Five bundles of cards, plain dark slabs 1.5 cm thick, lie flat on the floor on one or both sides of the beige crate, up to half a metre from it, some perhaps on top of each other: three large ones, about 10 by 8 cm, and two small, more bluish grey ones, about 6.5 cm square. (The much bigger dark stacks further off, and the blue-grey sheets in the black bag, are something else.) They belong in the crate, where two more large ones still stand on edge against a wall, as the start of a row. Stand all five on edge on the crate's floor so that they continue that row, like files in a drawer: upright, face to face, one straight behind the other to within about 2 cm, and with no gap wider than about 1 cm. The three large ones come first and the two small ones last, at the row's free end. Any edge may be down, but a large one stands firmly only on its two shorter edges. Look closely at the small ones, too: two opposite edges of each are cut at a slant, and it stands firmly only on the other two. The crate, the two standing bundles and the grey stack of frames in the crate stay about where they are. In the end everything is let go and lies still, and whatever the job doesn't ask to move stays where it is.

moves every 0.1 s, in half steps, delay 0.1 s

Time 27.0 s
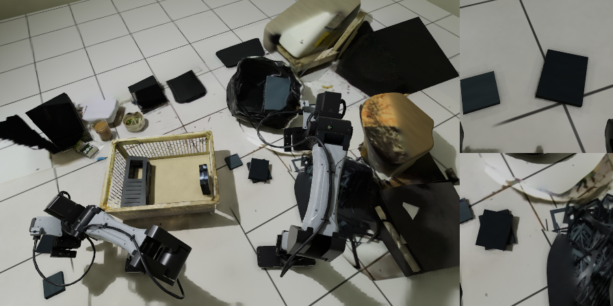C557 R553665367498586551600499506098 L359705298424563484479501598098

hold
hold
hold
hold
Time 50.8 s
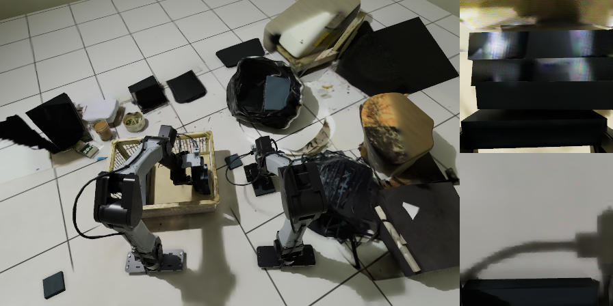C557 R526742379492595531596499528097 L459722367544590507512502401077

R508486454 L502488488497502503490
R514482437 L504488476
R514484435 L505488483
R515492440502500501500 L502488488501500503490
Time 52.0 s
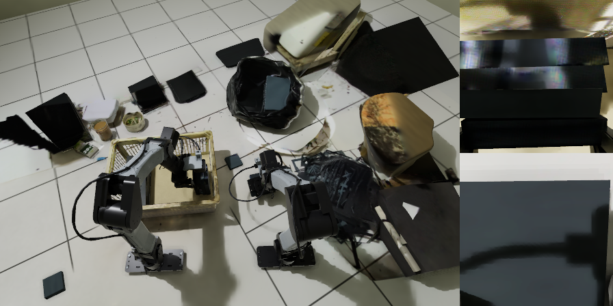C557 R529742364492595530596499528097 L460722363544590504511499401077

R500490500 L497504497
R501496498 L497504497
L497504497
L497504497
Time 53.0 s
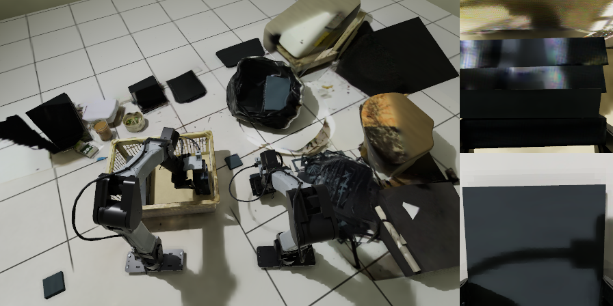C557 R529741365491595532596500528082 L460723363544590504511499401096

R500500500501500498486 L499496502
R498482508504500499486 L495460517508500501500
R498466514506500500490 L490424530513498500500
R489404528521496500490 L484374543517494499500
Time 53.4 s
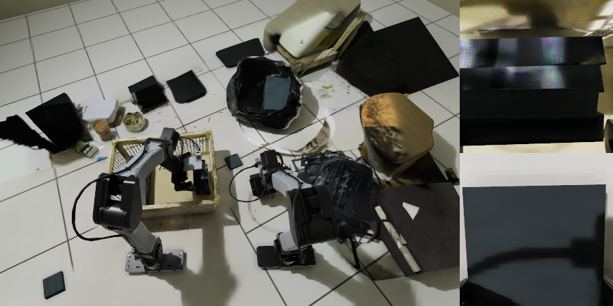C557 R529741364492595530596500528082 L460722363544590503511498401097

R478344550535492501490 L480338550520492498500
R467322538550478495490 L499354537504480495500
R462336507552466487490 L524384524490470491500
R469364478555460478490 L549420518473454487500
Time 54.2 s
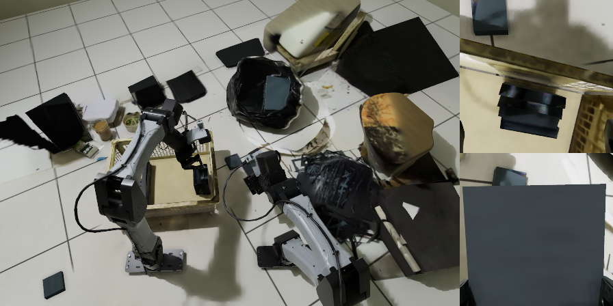C557 R521697357482568571581469550082 L471693370549587501543477413097

R516410478559484473490 L581448515447424483500
R521444494540496475490 L581448509444426484500
R523472507522504478490 L582450507442426486500
R515490511512506483490 L581454503439428487500
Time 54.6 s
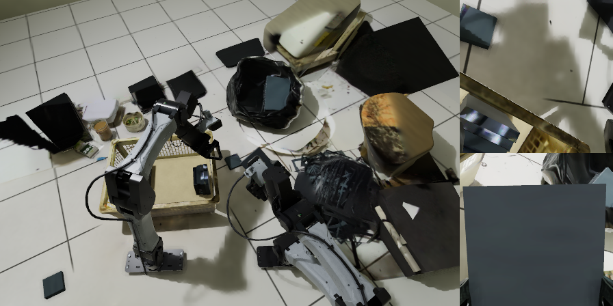C557 R523686353481550585573449546082 L484687371555583496566454441097

R510492509507504490490 L580454498439428489500
R504490508506504496490 L580456492435430492500
R502488507505502497490 L581456488435432494500
R500488506 L580460486432434495500
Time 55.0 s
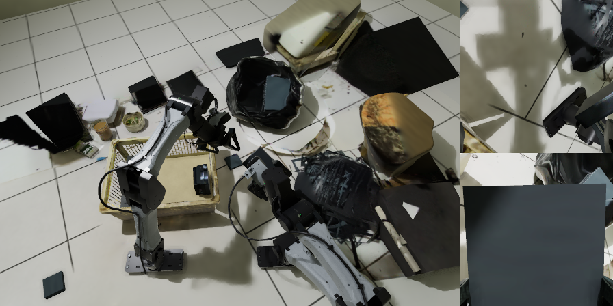C557 R524686354484550585571445545082 L498681369560579490577439481097

R500488506 L577462483432434497500
R500490506 L564466478429434500500
R499492504 L552468477427434504500
R497494503 L531476487449450502500
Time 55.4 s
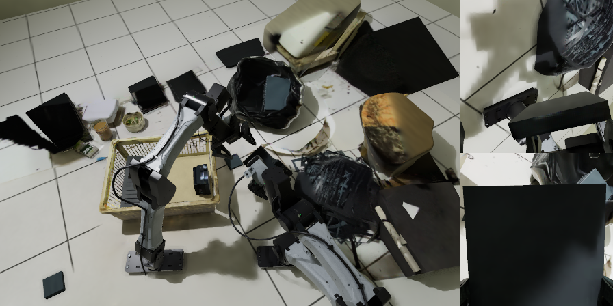C557 R524686354485548586571444543082 L509677365564575483577441526097

R497496501 L516484497468468500500
R499494502 L505488504485484500500
R499494502 L503490505494492498500
R499494502 L502490507
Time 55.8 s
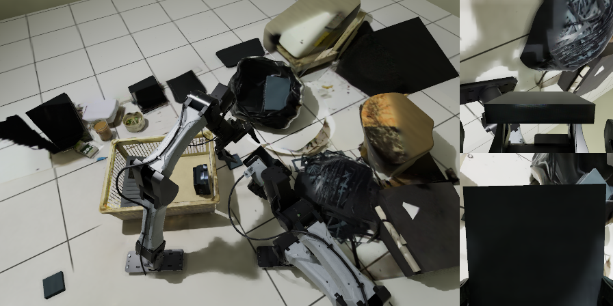C557 R524686355485549586570444544082 L511677364565574481573447543097

R500494500 L502492507
R500496500 L502492507
R500494500 L501496504
R498496499
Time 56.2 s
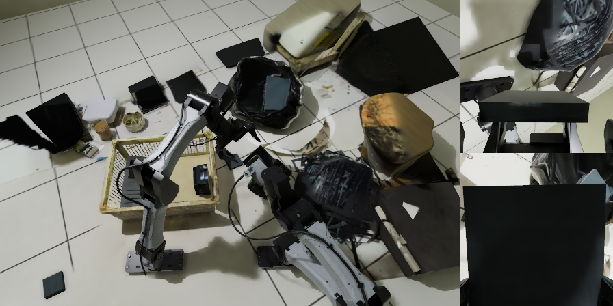C557 R524686355485548586571444543082 L511675364566573482572446544097

R498494499
hold
hold
hold
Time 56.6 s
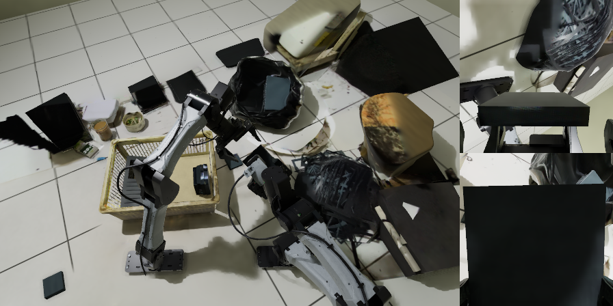C557 R524685355485548587571444543082 L511675365566573482572446544097

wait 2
L503508490497502501500
L508514482
L515524471495502503500
L521528461495504503500
L524508466501500498500
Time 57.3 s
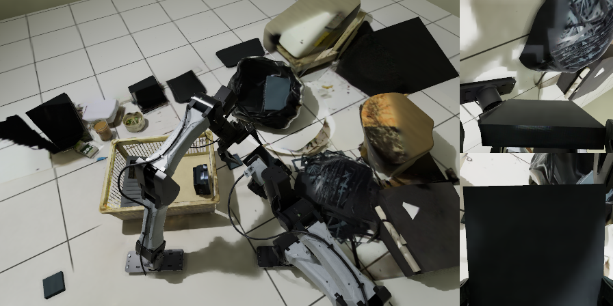C557 R524685355485548586571444544082 L514682363564574478574449545097

L521492475506498494500
L510484482506496494500
L499482485
L494482486
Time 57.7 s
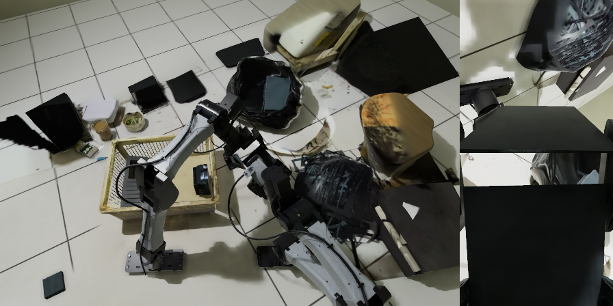C557 R524685354485548586571444544082 L517683361566572480572447544097

L494484487
L494484487
L495482488
L497482491
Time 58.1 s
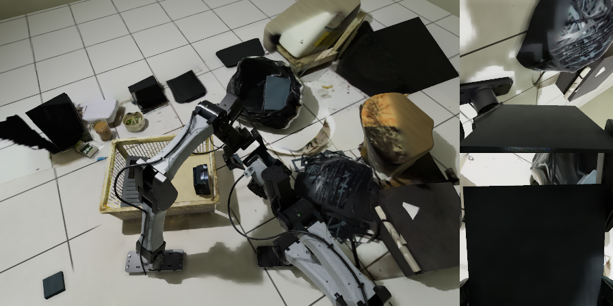C557 R524685354485548586571444544082 L517682361566572480572447545097

L498490493
hold
L500506500
L499506502
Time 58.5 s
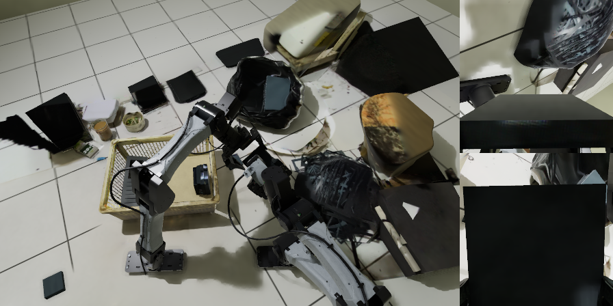C557 R524685355485548586571444544082 L517680360567572481571445544097

L501504503
L499504502
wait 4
L499502502500500500470
L501502503500500500470
L500502500499500502485
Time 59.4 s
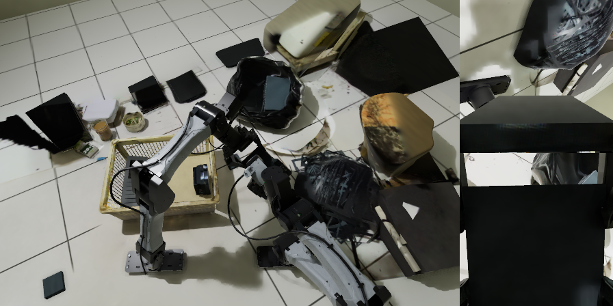C557 R524685354485548586571444544082 L517680360567572481571445544083

L500502500499500502485
R502500501500502500516 L500502500499500502485
R502500501502502501516
R508482488501502503512 L486502525506502500490
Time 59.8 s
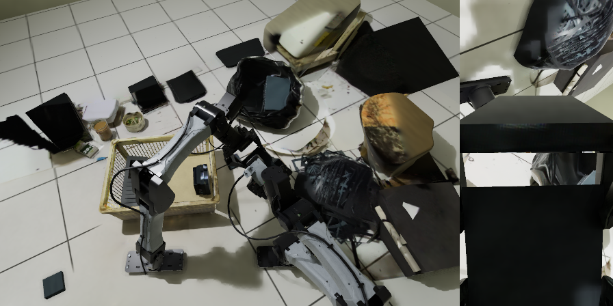C557 R524684355485547587571444542097 L516680360566573482572446544083

R515470471499500504500 L474498548514504496490
R549480484480514504500 L452490558533516494490
R578500504464528501500 L430482568548526494490
R570524516450522511500 L420474560564540495490
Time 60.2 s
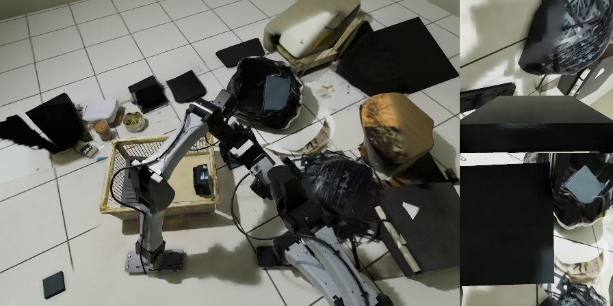C557 R531679352492550586575447539097 L512681364566574484573443538083

R541536515444504524500 L421466557577550495490
R523520514454492544500 L415468548580556498490
R512502514465488556500 L411458543584560500490
R494488511482480562500 L406450537587564503490
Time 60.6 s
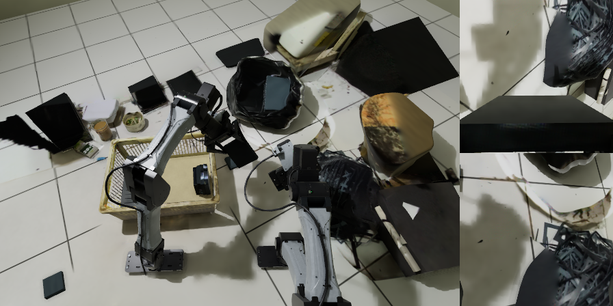C557 R547682355501572569588466534097 L499681373562578493578438505083

R477480507495474561500 L406442531589566505490
R452482499502468551500 L403444521587568509490
R439482495506464540500 L402452517584570512490
R445490495504470527500 L399468508578572519490
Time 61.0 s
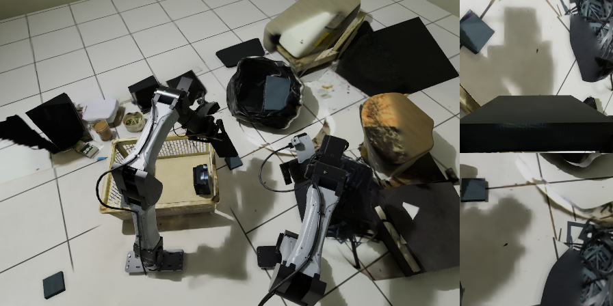C557 R548680357480574564592492538097 L484677378558581503576447461083

R461494496503480516500 L398484499572574523490
R474498496503486511500 L397514480561576526490
R480504496499488508500 L398536465552578527490
R482504496499490508500 L403570442538580525490
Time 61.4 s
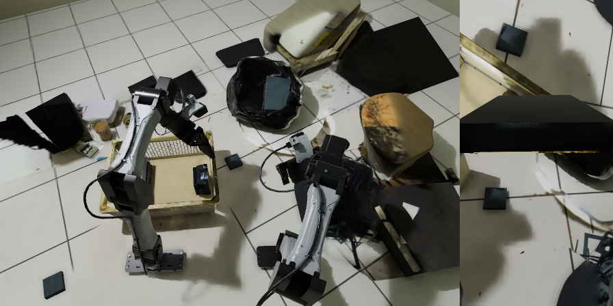C557 R544679357471572564590497544097 L467678377551585509561471426083

R483504495499490508500 L409592429531580521490
R487506496498492506500 L428588437534580519490
R492506498499496504500 L443572456539580515490
R496506499 L467534477533558508490
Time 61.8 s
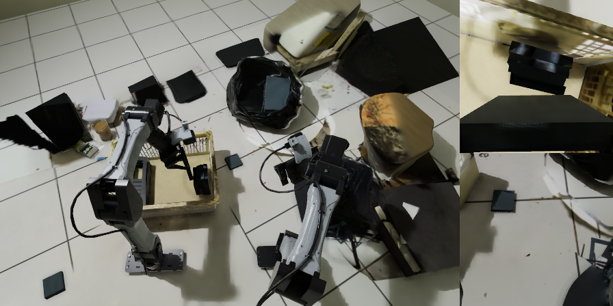C557 R543678356467570563588498548097 L454694366543590501532486406083

R499508497 L482508490522536503490
R501508498 L494492500515520499490
R501510498 L495490503511510497490
R501508498 L495490503509504497490
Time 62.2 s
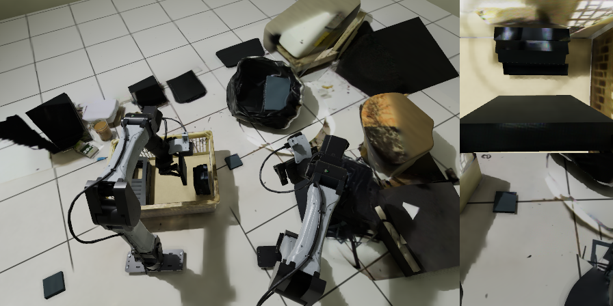C557 R542678356466570563588499548097 L451698364541591501513495401083

R501508498 L495490503508502496490
R500506500 L497492501505500497490
R500504500 L502494501
L503498499
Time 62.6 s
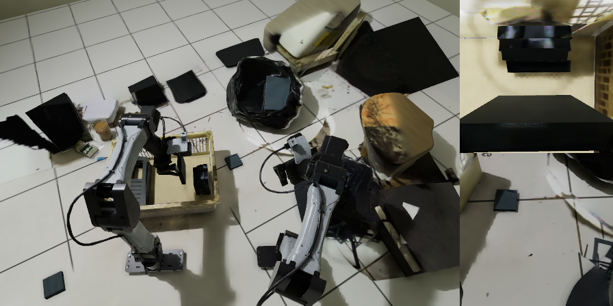C557 R542679356466570562588499548097 L450697364541591503512498401083

hold
hold
hold
hold
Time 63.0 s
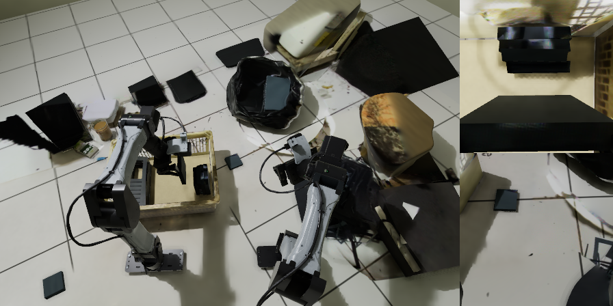C557 R542679356466571562588500548097 L450697364542591503512498401083

hold
hold
hold
L500518494496500499490
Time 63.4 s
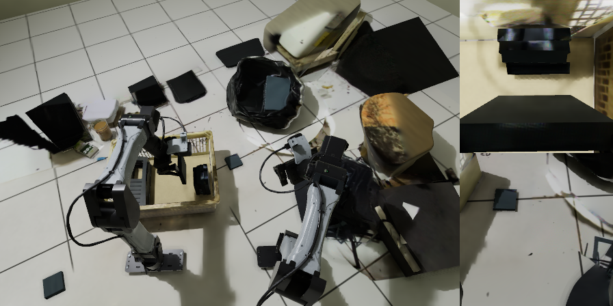C557 R542679356467571562588500547097 L451697364542591503512498401083

L498536487494500500490
L495562482492500499490
L493578481492500499490
L495580488494500500490
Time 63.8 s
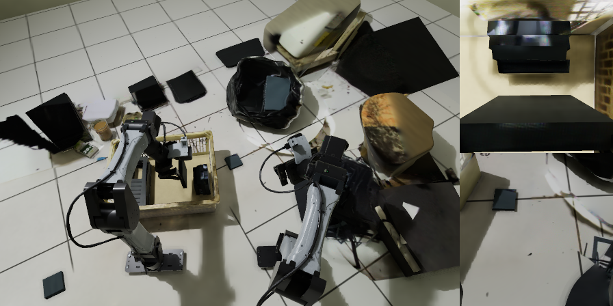C557 R542679356467571562588500547097 L450704362542591502513496401083

L498574493
L506558502500504500490
L511550504500504500490
L520540504500504500490
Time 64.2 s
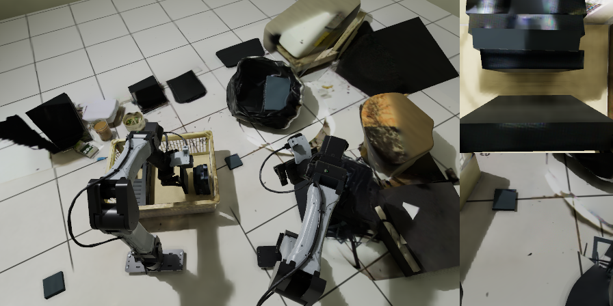C557 R542679356467571562588500547097 L450715362542591503513497401083

L527536502
L532532498496504501490
L534532498494502500490
L530536499491500501490
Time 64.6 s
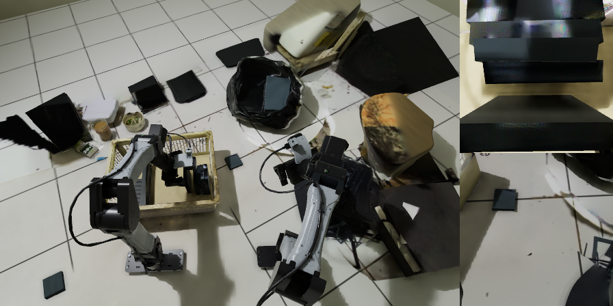C557 R542679356467571562588500547097 L453719364543590506511502401083

L522538503491496501490
L515532499491496501490
L510526495489498503490
L508520494491500503490
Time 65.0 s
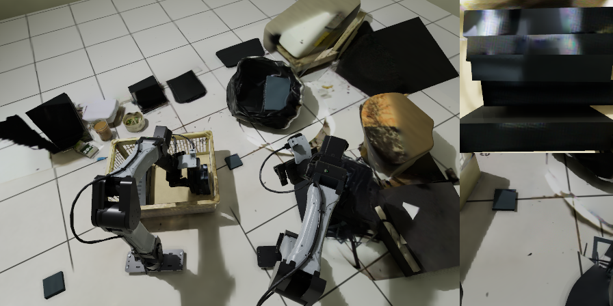C557 R542679356467571562588500547097 L455721365543590507512502401083

L508518496491500501490
L506518496493500502490
L506518496493500502490
L506514496493500502490
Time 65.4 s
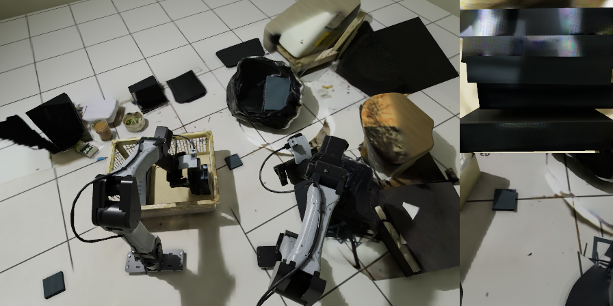C557 R542679356467571562588500547097 L456722365543590505512500401083

L503510497
L500504500
hold
hold
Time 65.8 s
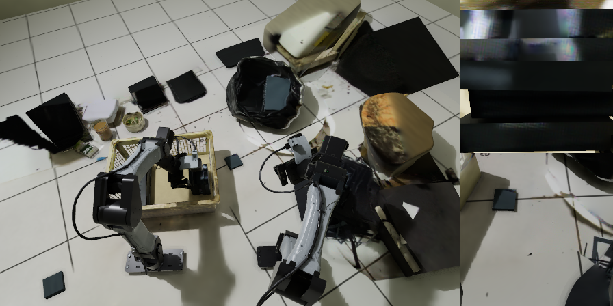C557 R542679356467571562588500547097 L456723364543590504512499401083

L500502500499500502516
L500502500499500502515
L497502501499500502511
L495498503
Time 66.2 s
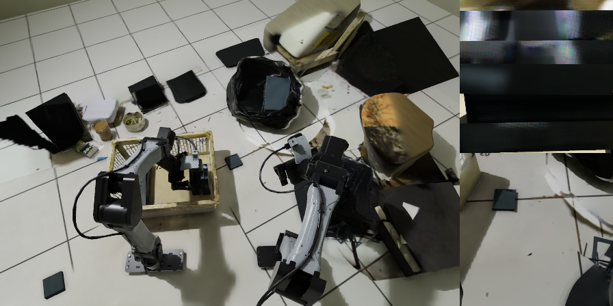C557 R542679356467571562588500547097 L457724364543590503512498401097

L490458518508498501500
L485418533515498499500
L466372542521492500500
L443344541523486501500
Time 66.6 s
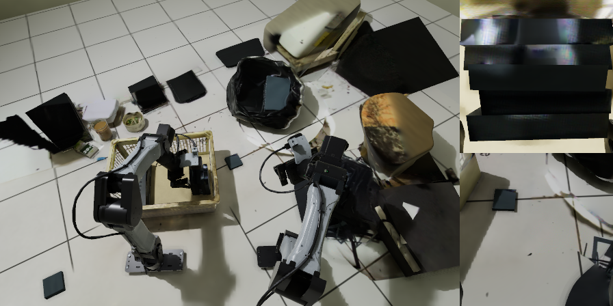C557 R542679356467571562588500547097 L455716366542591504514498401097

L409362521517468507500
L387392506511456512500
L372428495505438516500
L366444499506428521500
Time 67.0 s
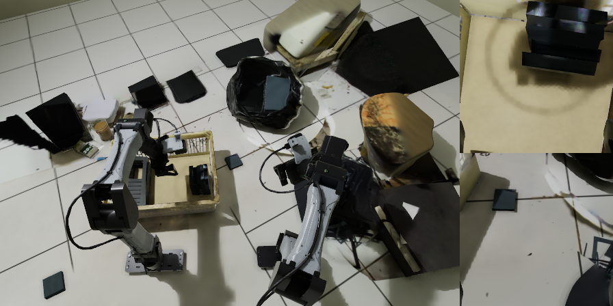C557 R542679356467571562588500547097 L439699368536592514535501406097

L365452495507420523500
L366456486507416523500
L368462474508412521500
L367466468510410520500
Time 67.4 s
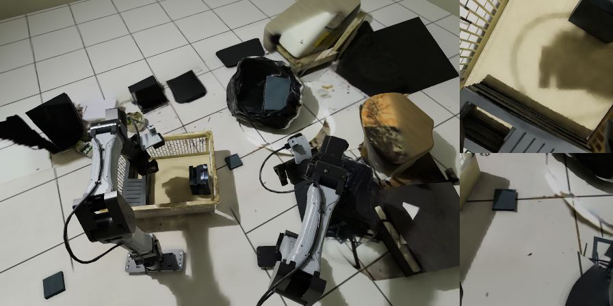C557 R542679356467571562588500547097 L421695367520595525566506425097

L371476457510410520500
L375488445507410517500
L380492434507410517500
L384494429509410518500
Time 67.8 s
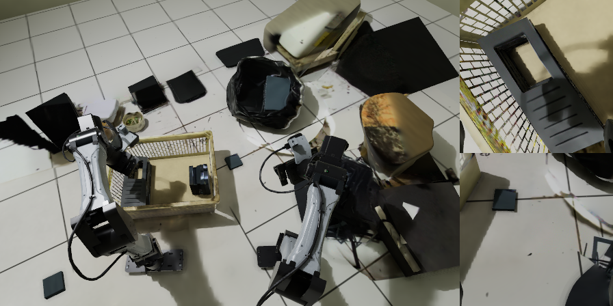C557 R542679356467571562588500547097 L399692361494594534593517468097

L391494421511410518500
L395496414513408519500
L400500407513408517500
L403504402515408518500
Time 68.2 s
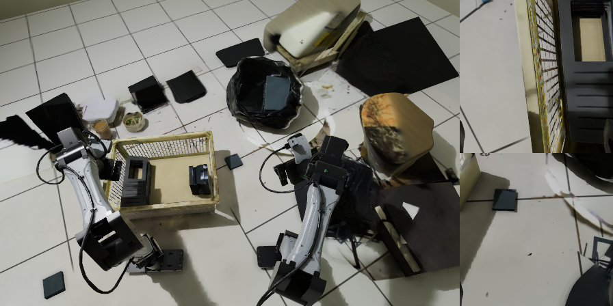C557 R542679356467571562588500547097 L384692351474591533597525508097

L411512396515410518500
L419518392515410519500
L427526388517410520500
L430532383517410520500
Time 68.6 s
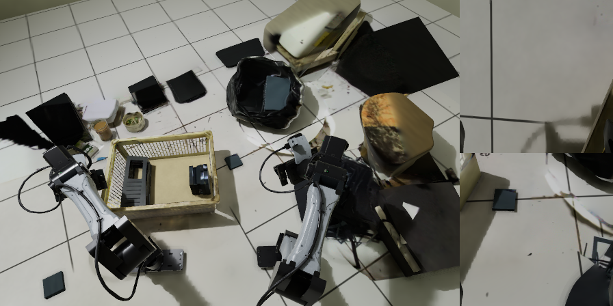C557 R542679356467571562588500547097 L370696337453585524580530552097

L441544376517410520500
L448552374516412522500
L464568369518412523500
L474578364517412524500
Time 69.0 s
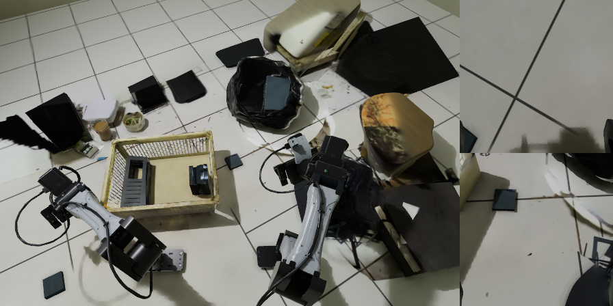C557 R542679356467571562588500547097 L358706318435576505541529587097

L495588358517412524500
L509594354517414526500
L532592353517414531500
L549590354517414533500
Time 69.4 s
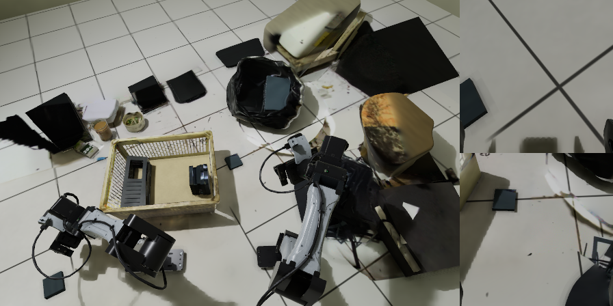C557 R542679356467571562588500547097 L357721300428568486502522598097

L543552373521420540500
L531518390524426550500
L519494428515450538500
L517496455507468519500
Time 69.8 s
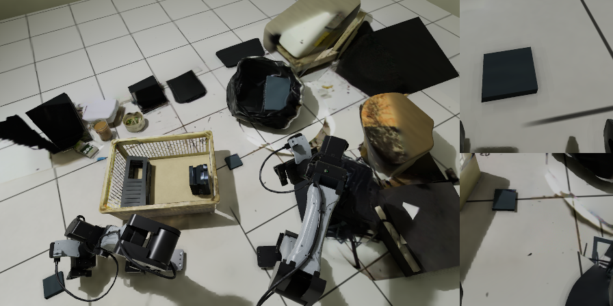C557 R542679356467571562588500547097 L361730282423553464460503591097

L513496473501482509500
L507494479500488506500
L508496482498490506500
L508496482496492505500
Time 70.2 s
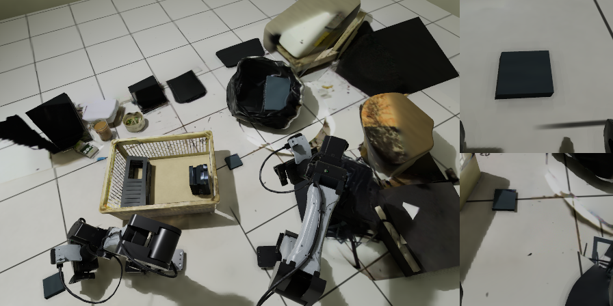C557 R542679356467571562588499547097 L362730281424552461455501589097

L507496485497494503500
L503498490
L501498496
hold
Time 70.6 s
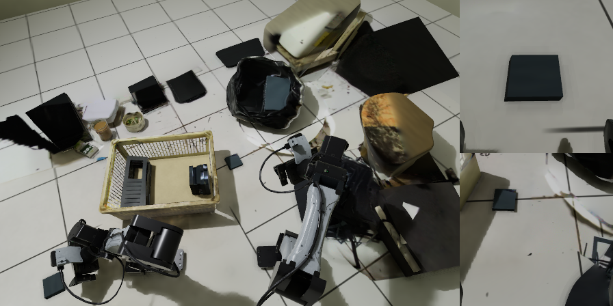C557 R542679356467571562588499547097 L363729279424550459453501588097

hold
hold
L488512486500496494500
L474524471498492487500
L449542456499494483492
